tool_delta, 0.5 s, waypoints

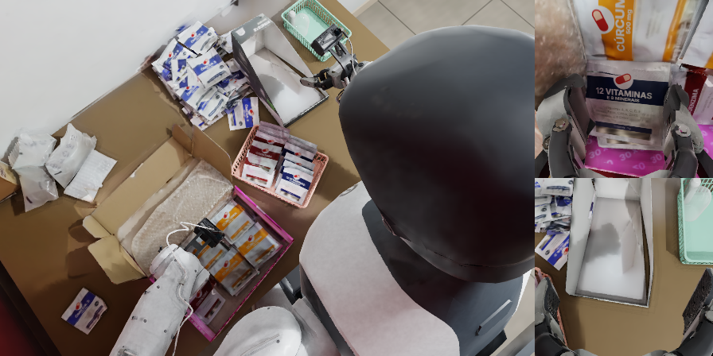R 128 931 551, -59 58 57, 71 3 70, 120. L -202 1077 55, -11 99 10, 76 15 -63, 69. Camera 1125, 0 96 26, 100 0 0

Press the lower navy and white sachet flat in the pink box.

L489497483497500500460
